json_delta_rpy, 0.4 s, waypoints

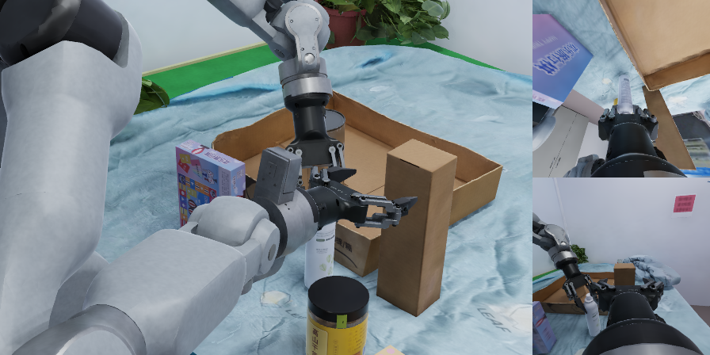R 410 -269 244, 98 9 -17, 9 -100 0, 101. L 411 -148 131, -31 -56 -77, 87 -50 0, 44. Camera -332 -904 809, 56 66 -50, 77 -64 0

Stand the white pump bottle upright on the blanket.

{"right": {"position": {"x": 0.0, "y": 0.0, "z": -0.2}}, "left": {"position": {"x": 0.7, "y": -0.9, "z": 44.3}, "rotation": {"roll": -0.1, "pitch": 0.1, "yaw": 0.1}, "grip": 0.00}}
